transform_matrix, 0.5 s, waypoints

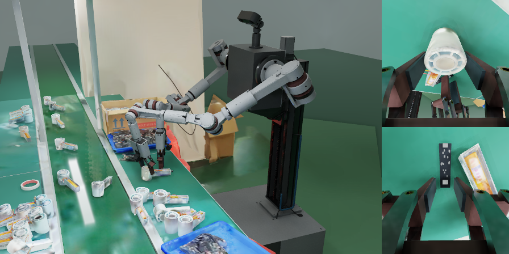R 482 -26 28, 0 0 -100, 40 92 0, 29. L 566 32 46, -26 -20 -95, 46 -89 6, 54. Camera 942 1677 880, -32 -88 -34, -94 34 0
right matrix: -0.917 0.398 -0.001 0.482 0.398 0.917 0.002 -0.026 0.002 0.002 -1.000 0.028; gripper: 0.029
left matrix: 0.849 0.460 -0.258 0.566 0.420 -0.886 -0.197 0.032 -0.319 0.059 -0.946 0.046; gripper: 0.054

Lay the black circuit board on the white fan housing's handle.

right matrix: -0.919 0.395 -0.005 0.481 0.395 0.919 0.003 -0.025 0.006 0.001 -1.000 0.022; gripper: 0.030
left matrix: 0.847 0.466 -0.255 0.569 0.429 -0.883 -0.190 0.036 -0.314 0.051 -0.948 0.047; gripper: 0.050
